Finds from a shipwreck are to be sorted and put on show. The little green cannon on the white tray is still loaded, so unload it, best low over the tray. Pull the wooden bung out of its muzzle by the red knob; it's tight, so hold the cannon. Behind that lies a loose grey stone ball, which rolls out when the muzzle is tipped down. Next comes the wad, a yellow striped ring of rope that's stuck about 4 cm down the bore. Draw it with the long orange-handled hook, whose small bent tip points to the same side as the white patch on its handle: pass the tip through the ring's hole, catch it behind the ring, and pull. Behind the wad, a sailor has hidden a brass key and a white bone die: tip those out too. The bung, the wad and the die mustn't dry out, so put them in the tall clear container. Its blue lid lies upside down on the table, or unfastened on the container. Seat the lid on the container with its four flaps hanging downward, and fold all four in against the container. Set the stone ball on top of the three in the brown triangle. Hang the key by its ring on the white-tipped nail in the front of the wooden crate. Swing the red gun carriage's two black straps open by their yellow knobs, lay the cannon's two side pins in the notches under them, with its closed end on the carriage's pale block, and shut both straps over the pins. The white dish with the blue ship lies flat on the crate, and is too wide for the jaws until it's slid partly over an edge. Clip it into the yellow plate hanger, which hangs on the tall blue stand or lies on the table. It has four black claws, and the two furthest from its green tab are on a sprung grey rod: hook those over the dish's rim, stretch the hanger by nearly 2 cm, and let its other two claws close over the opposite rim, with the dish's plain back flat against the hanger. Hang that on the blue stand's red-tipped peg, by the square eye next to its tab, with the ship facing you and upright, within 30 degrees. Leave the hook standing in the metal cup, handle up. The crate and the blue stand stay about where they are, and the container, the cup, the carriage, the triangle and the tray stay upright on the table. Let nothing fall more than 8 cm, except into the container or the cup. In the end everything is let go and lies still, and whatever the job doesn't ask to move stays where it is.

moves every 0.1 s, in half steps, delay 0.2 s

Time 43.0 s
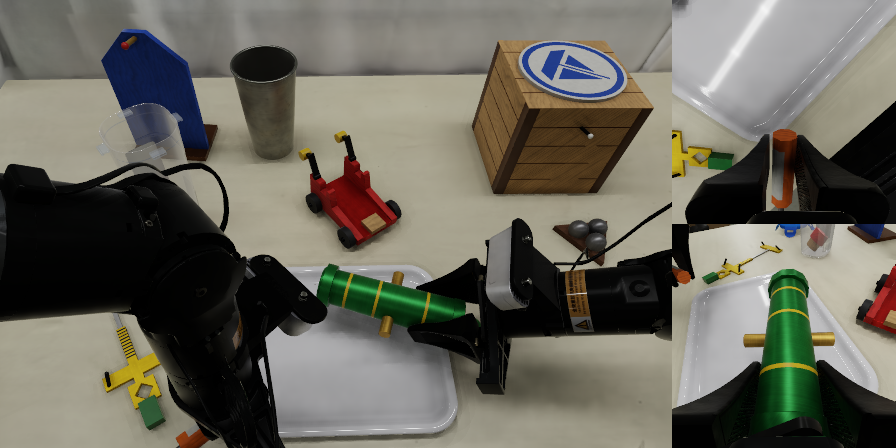C551 R525610310416552518526508596042 L474605284498600497568499427017

R413492496504488498490 L405490516509406492490
R413494496501490498490 L412490522511406491490
R412496498501490498490 L417492526511408491490
R416494499501492498490 L421492530509408492490
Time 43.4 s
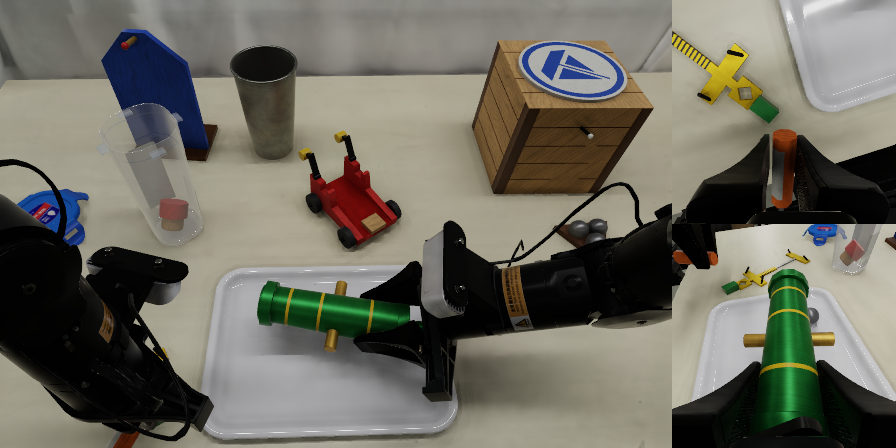C551 R511610308415552509514506599042 L456604284501600500596499472017

R419492499503494500490 L423492534509408492490
R441492504 L424490540509406492490
R460492510 L421490543508406494490
R480492514 L420492547508406494490
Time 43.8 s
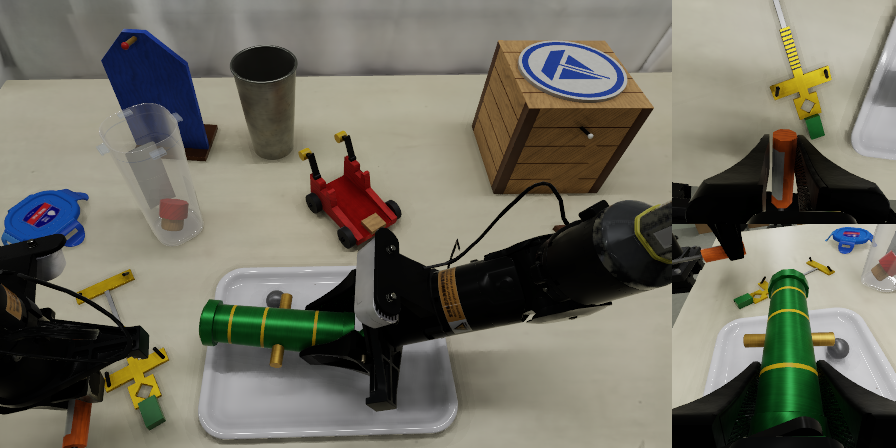C551 R497610305415552502506506600042 L442604287503600506597495524017

R490492518 L419492554508408494490
R493492518 L415490564508408494490
R493492518 L410488573511408494490
R493490518 L410488580511408494490
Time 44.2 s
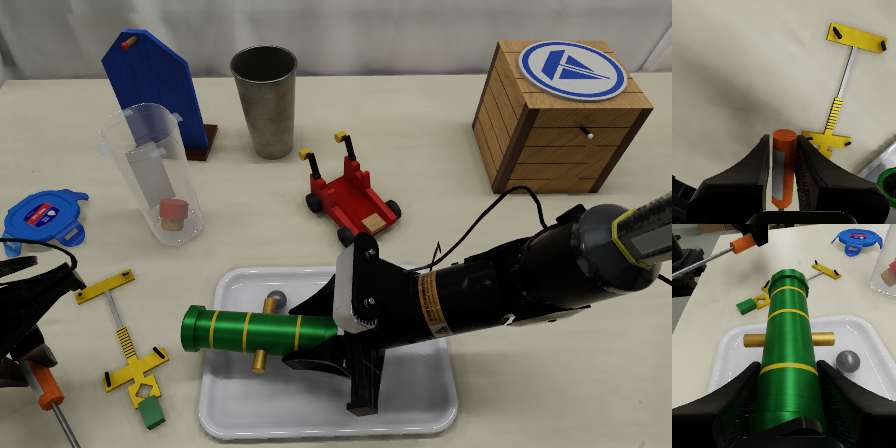C551 R494610304415552502506506600042 L430604293502599510571491570017

R495492515 L408490585512410492490
R496494507 L440490570511430494490
R497494503 L471492552510448495490
R499494502 L501494530507470498490
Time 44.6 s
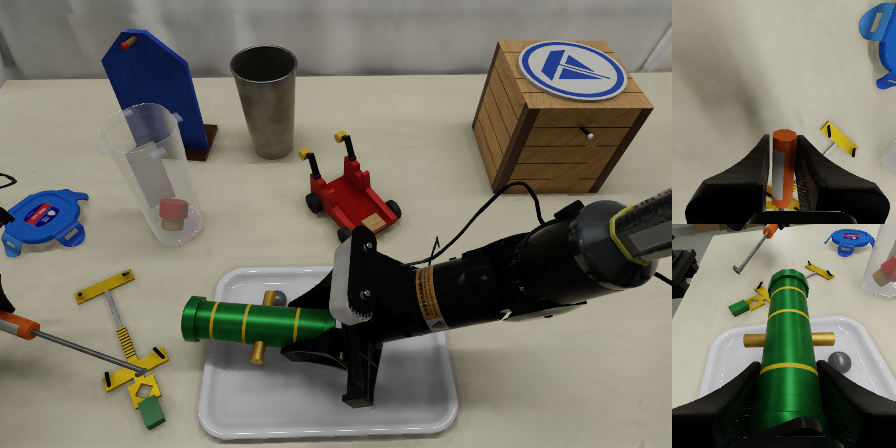C551 R494610306415553504508506599042 L417603305500599515527486595017

R499494502 L515494516504486501490
R499496502 L512492510
L502494507
L496494505
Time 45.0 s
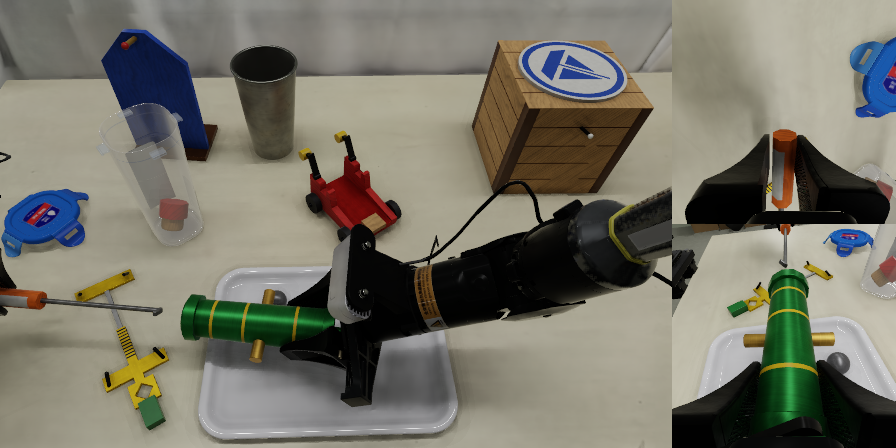C551 R494610306415553504509506599042 L418603309499599517510483598017

L495492506
L495494503
L495494503
L496494505
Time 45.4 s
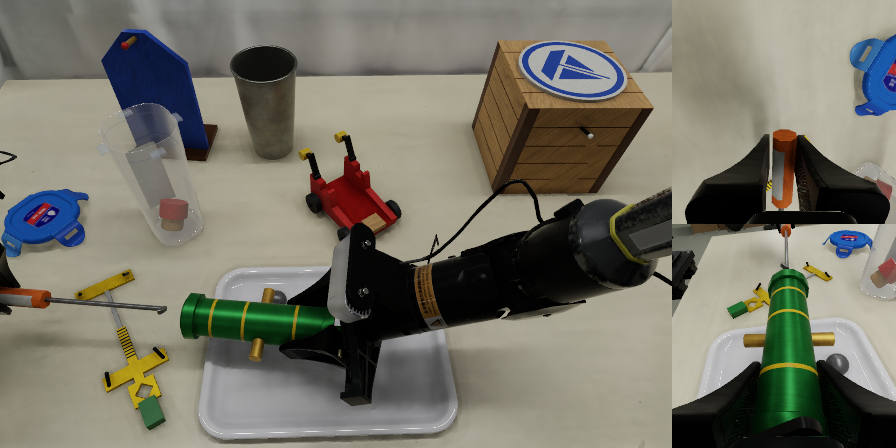C551 R494609306415553504509506599042 L418603309499599517509483598017

L496494505
L499494504
L499496504
L499496504
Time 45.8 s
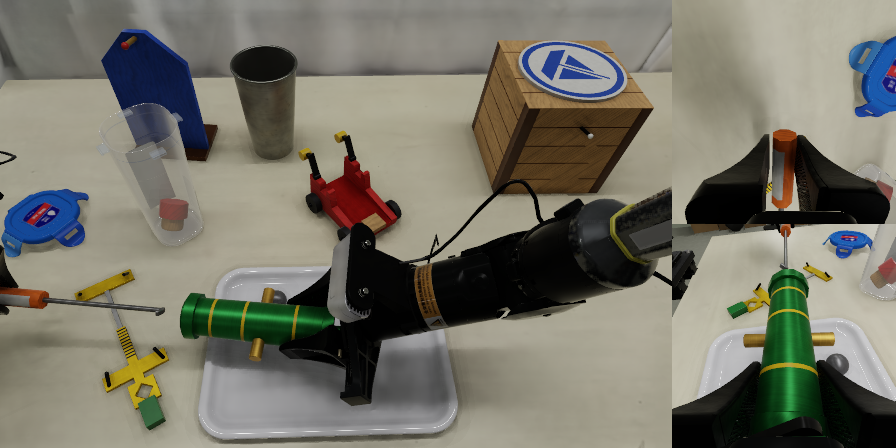C551 R494609306415553504509506599042 L418603309498598517510483598017

L500498503
hold
hold
hold
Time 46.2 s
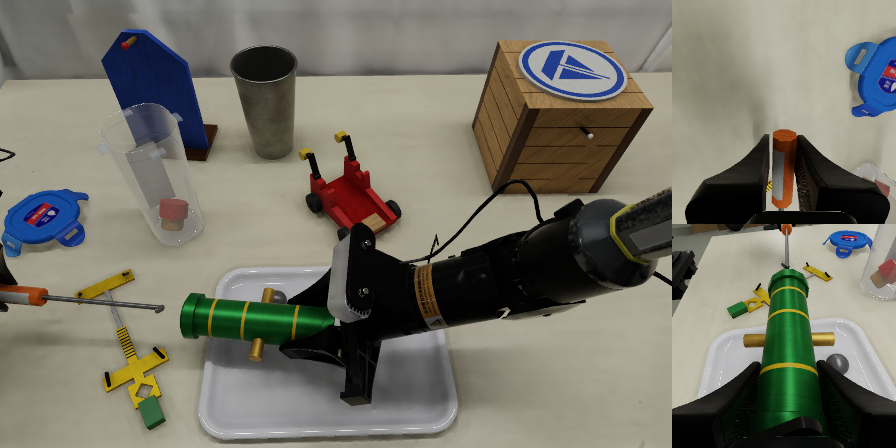C551 R494609306415553504509506599042 L417602309498598518510482598017

L504504501
L507506501
L513514503500500497490
L518524500498500496490
L524530497497500495490
L529532494495500493490
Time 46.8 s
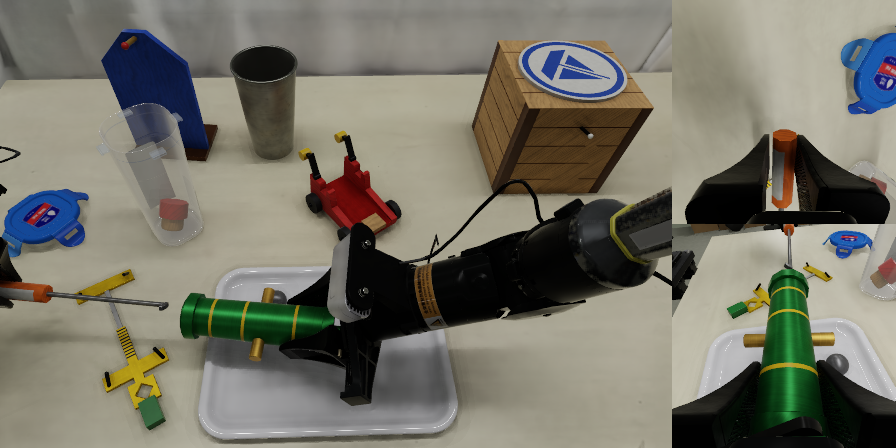C551 R494609306415553504509506599042 L418603311498598520511481598017

L533524492495498493490
L536518492495498496490
L539514489495498496490
L537514487
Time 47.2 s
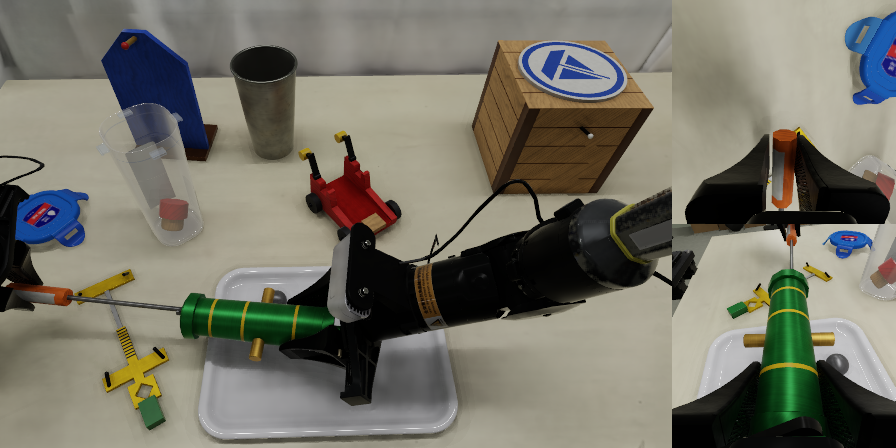C551 R494609306415553504509506599042 L424605311500598520512481597017

L527512487
L519510487
L509510489
L504510490
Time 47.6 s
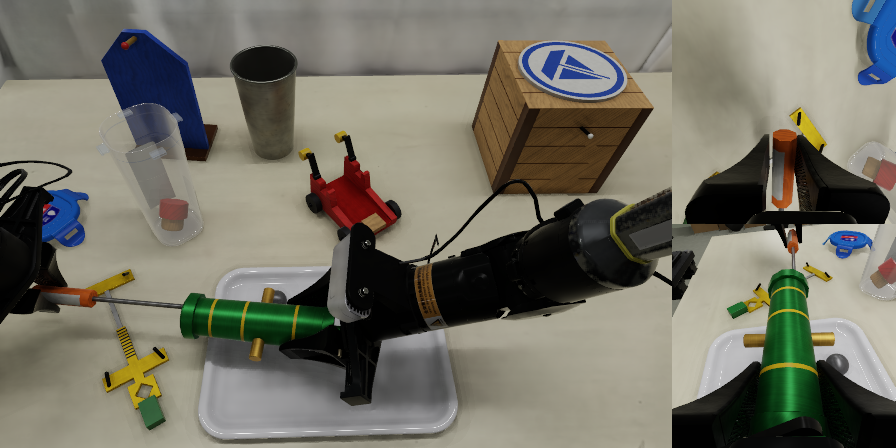C551 R494609306415553504509506599042 L429606311501598519511481598017

L501508490
L501508490
L501510490
L499508492
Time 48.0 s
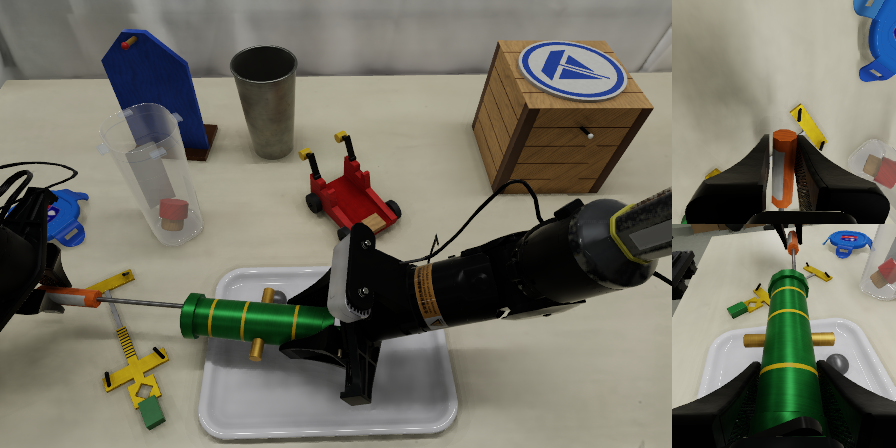C551 R494609306415553504509506599042 L429606311501598519510481598017

L500506494
L500504497
hold
hold
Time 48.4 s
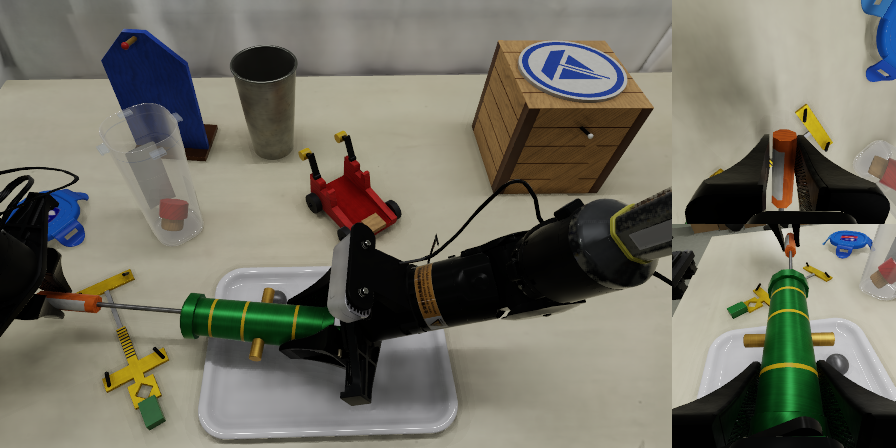C551 R494609306415553504509506599042 L429607310501598518510482598017

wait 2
L503500500
L506500500
L511500499
L514500499
L517502499
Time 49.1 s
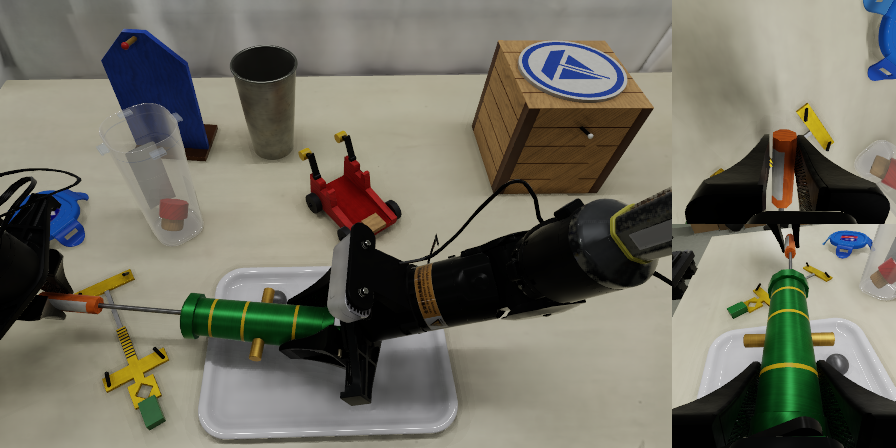C551 R494609306415553504509506599042 L430607310501598518511482598017

L518500497
L514500499
L514500499
L515500497
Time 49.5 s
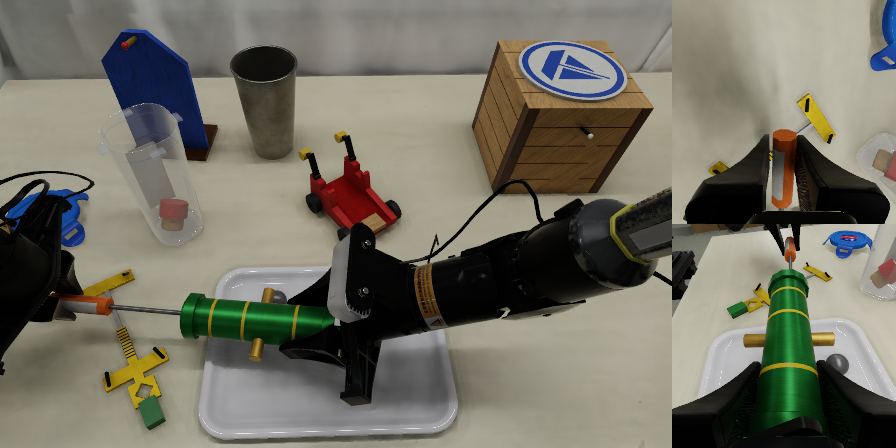C551 R494609306415553504509506599042 L433607309501598518511482598017

L515500497
L515500497
L517500499
L516500500
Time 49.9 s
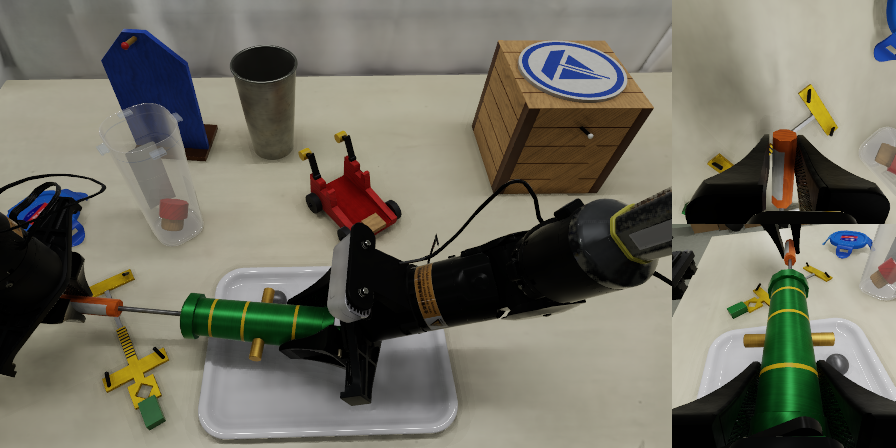C551 R494609306415553504509506599042 L435607309501598517511483598017

L514500499
L516498500
L516498500
L516498500
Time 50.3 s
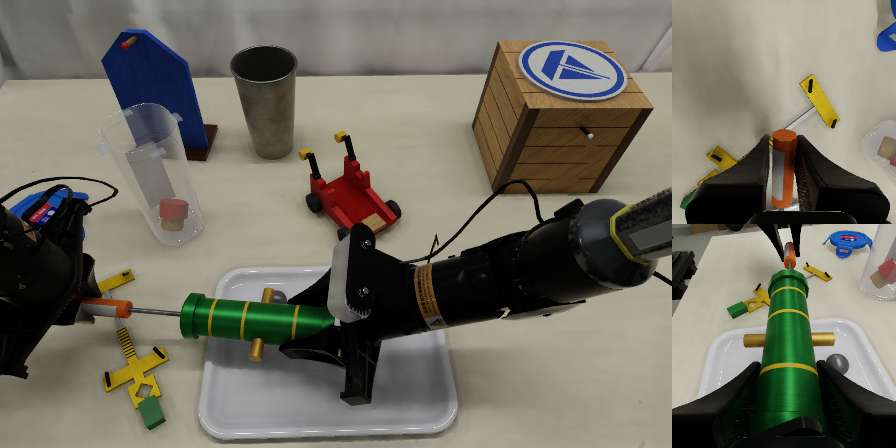C551 R494609306415553504509506599042 L438608309501598517511483598017

L516498500
L516498500
L514498502
L511498502
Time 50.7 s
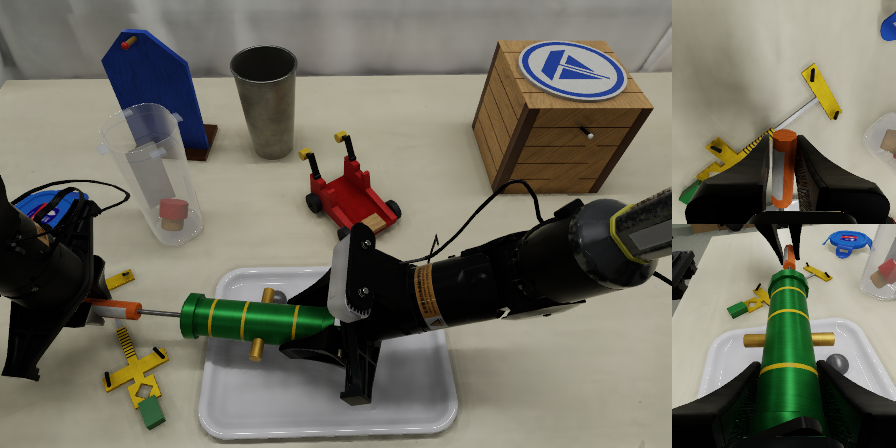C551 R494609306415553504509506599042 L440608308501598517511483598017

L507498504
L505496504
L502496504
L502496504
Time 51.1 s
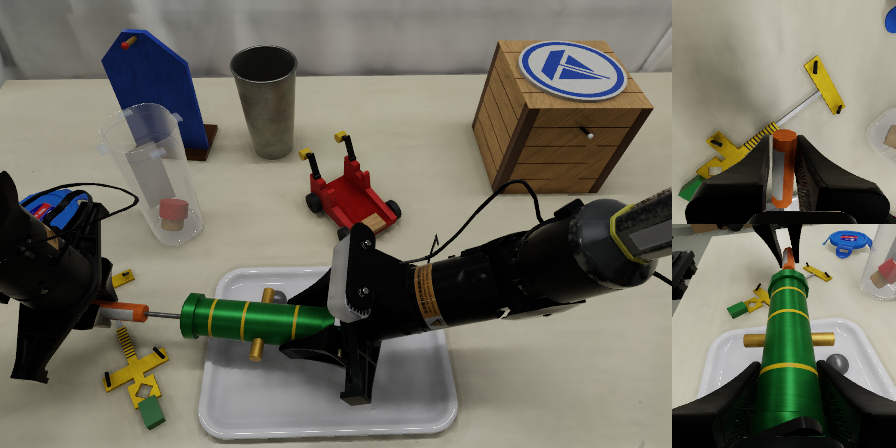C551 R494609306415553504509506599042 L442608308500599517510483598017

L502496504
L502496504
L502496504
L502496504
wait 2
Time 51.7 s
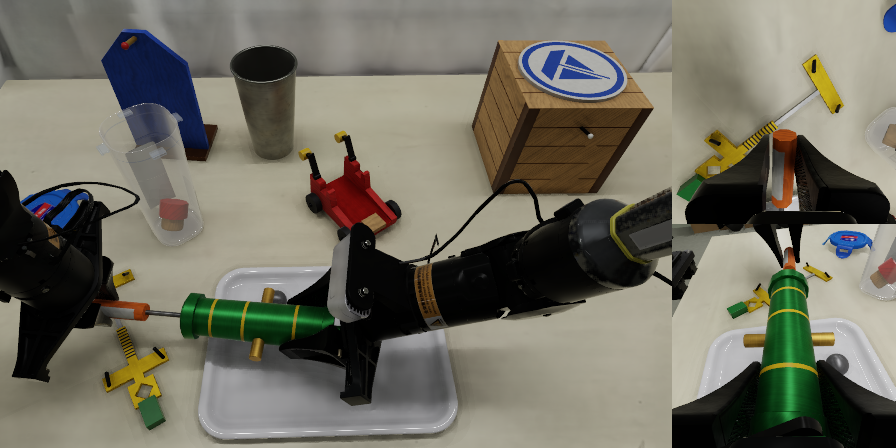C551 R494609306415553504509506599042 L442608308501598518510483598017

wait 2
L498498496
L500496494
L499490489
L497486482
L496488480
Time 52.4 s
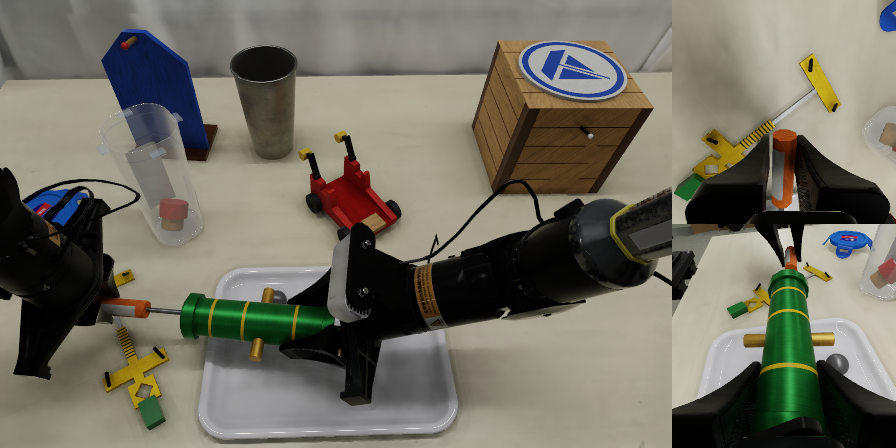C551 R494609306415553504509506599042 L442607309501598518510482598017

L493494481
L486496488
L480498493
L473500495
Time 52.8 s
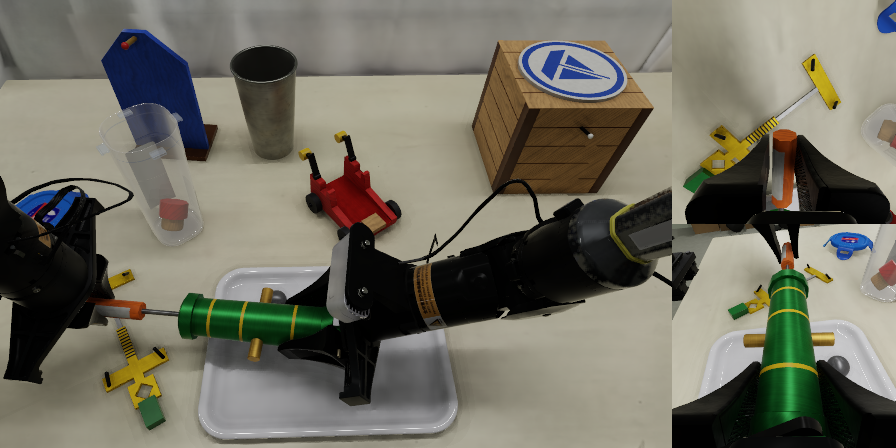C551 R493609306415552504508505600042 L442605307501598519510481598017

L470500495
L463500494
R504502501 L456500496
R504502501 L450500497
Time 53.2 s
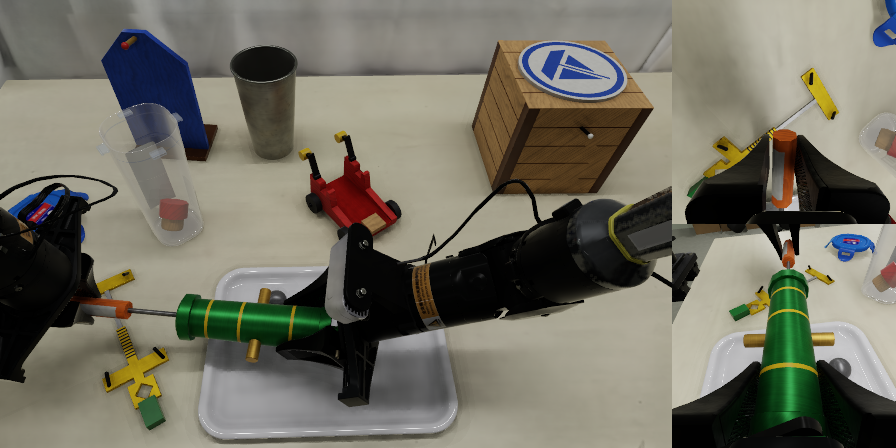C551 R493609306415552504508505600042 L438605307500598519511481598017

R504504501 L447500497
R503504500 L446500495
R503502500 L446500495
L446500498
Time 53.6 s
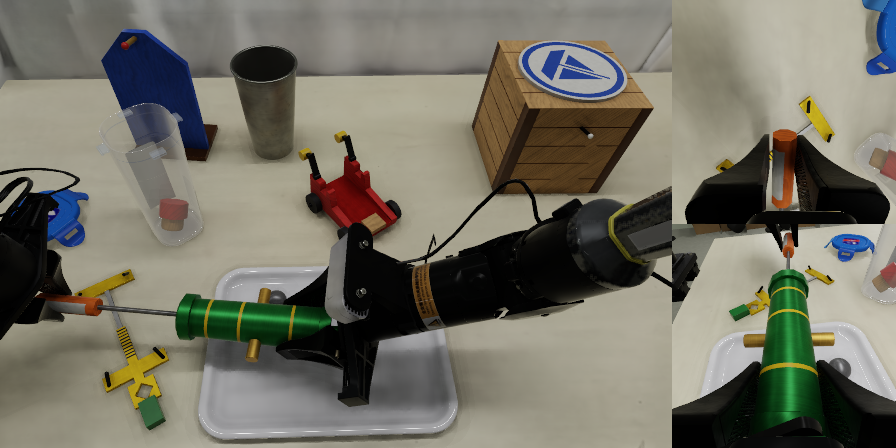C551 R493609306415552504508505600042 L430605308500598519510482598017

R503502500 L449500501
L462500501
L473500501
R497498497 L486502498
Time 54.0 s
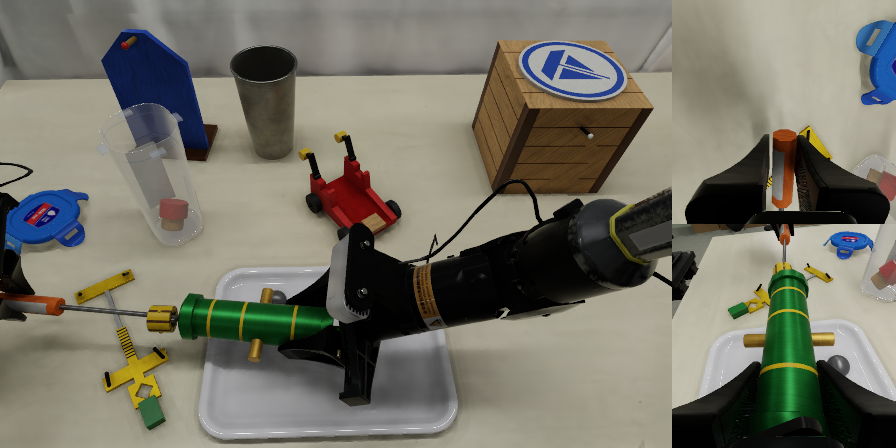C551 R494609306415553504509505599042 L420605308500598519511481598017

R497498497 L496502499
R497498497
hold
hold
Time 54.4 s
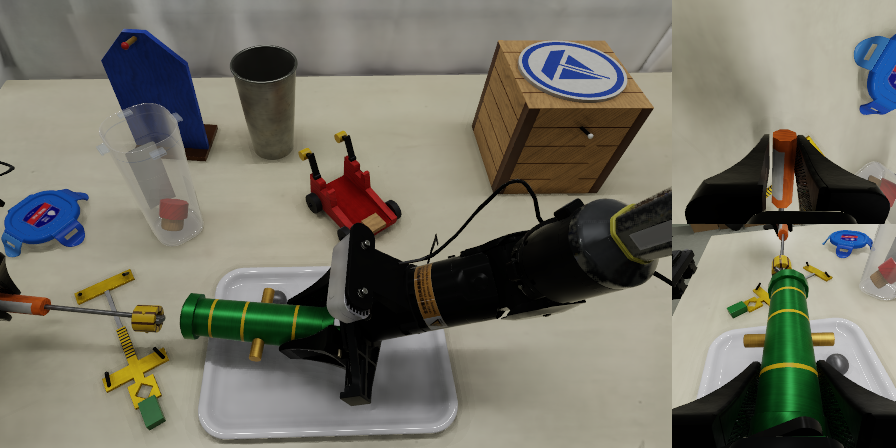C551 R494609306415553504509505599042 L418605308500598519511482598017

hold
hold
hold
hold
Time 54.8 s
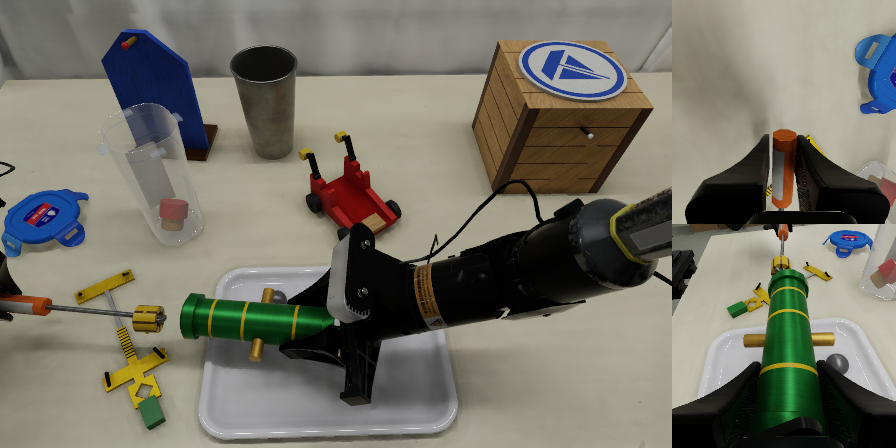C551 R494609306415553504509505599042 L418605308500598518511482598017

hold
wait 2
L494492500
L492482501
L483468501
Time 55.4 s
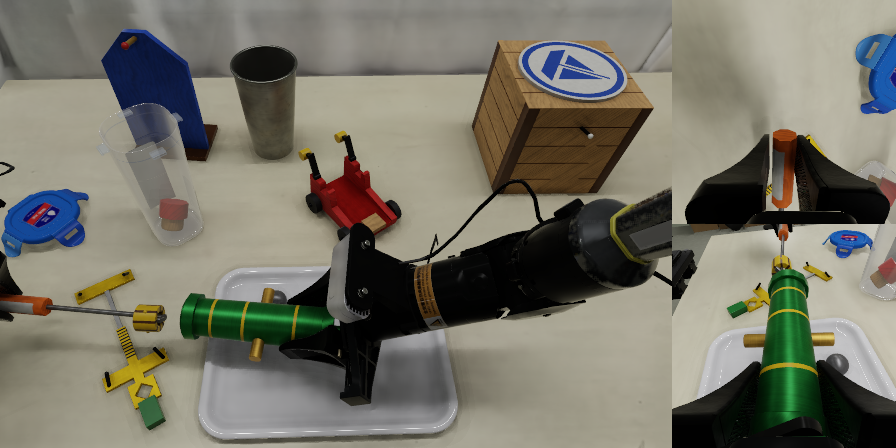C551 R494609306415553504509505599042 L418605308501598518511482598017

L480454501
L482456503503500503490
L489466501
L492458503516498506490
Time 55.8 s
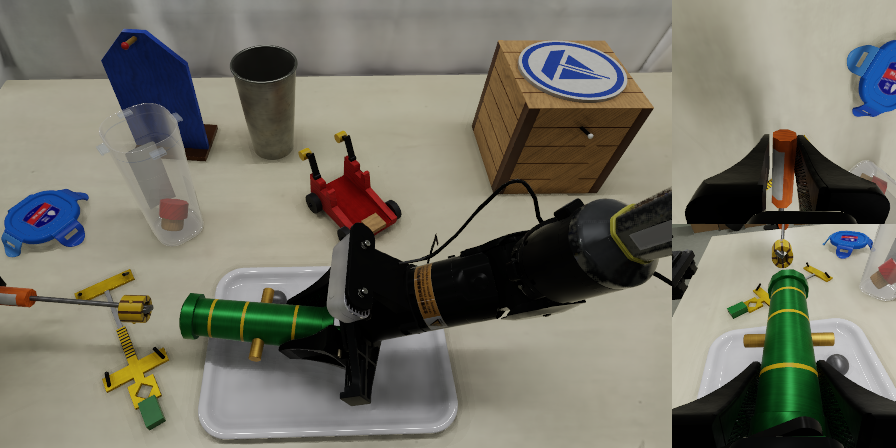C551 R494609306415553504508505599042 L416600308501598518510482598017

L493446508529496509490
L492424512548492512490
L493410515559490514490
L494400519566486512490
